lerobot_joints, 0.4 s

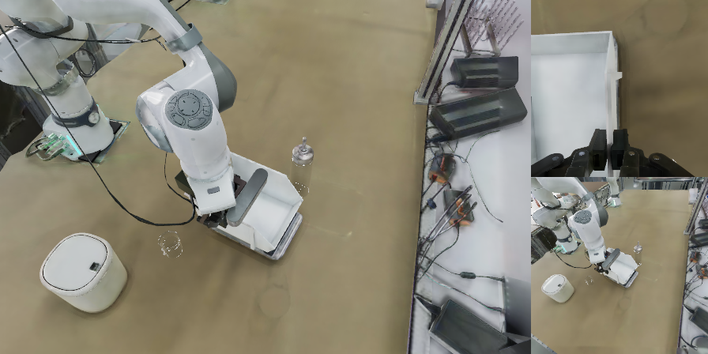R joints -10 17 -13 -117 13 131 -19, 551 -202 122, 1 11 -99, -18 -98 -11, 3. Camera 779 -587 836, -20 58 -79, 95 31 -1
{"j1.pos": -9.7, "j2.pos": 17.0, "j3.pos": -13.1, "j4.pos": -116.6, "j5.pos": 13.0, "j6.pos": 131.2, "j7.pos": -19.3, "grip.pos": 5}

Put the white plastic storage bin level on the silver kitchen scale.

{"j1.pos": -9.8, "j2.pos": 17.1, "j3.pos": -13.0, "j4.pos": -116.6, "j5.pos": 13.1, "j6.pos": 131.4, "j7.pos": -19.1, "grip.pos": 51}
